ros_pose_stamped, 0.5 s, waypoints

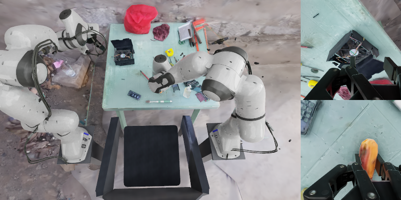R 343 -60 18, 0 0 -100, -67 74 0, 30. L 551 320 232, 24 -24 -94, 70 72 -1, 55. Camera -287 9 1135, 44 -1 -90, -2 -100 0
right_pose: {position: {x: 0.3430, y: -0.0603, z: 0.0177}, orientation: {x: -0.360, y: 0.933, z: 0.003, w: 0.000}}
right_gripper: {position: 0.0301}
left_pose: {position: {x: 0.5510, y: 0.3200, z: 0.2320}, orientation: {x: 0.371, y: 0.912, z: -0.069, w: 0.160}}
left_gripper: {position: 0.0551}

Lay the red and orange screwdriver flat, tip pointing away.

right_pose: {position: {x: 0.3480, y: -0.0222, z: 0.0851}, orientation: {x: -0.285, y: 0.958, z: 0.000, w: 0.000}}
right_gripper: {position: 0.0000}
left_pose: {position: {x: 0.5517, y: 0.3197, z: 0.2311}, orientation: {x: 0.370, y: 0.913, z: -0.067, w: 0.159}}
left_gripper: {position: 0.0545}
